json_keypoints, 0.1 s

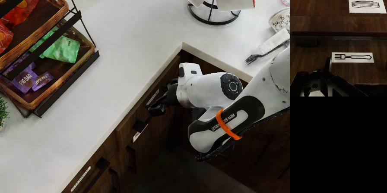R 671 119 -77, 55 35 -75, -54 84 0, 88. Camera 79 403 920, 51 -21 -83, -39 -92 0
{"arm": {"points": [604.9, 77.1, 13.6, 700.1, 74.0, -77.0, 642.5, 164.9, -76.7]}}

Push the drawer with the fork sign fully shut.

{"arm": {"points": [619.7, 86.0, 11.4, 713.7, 81.8, -80.6, 656.1, 172.7, -80.6]}}
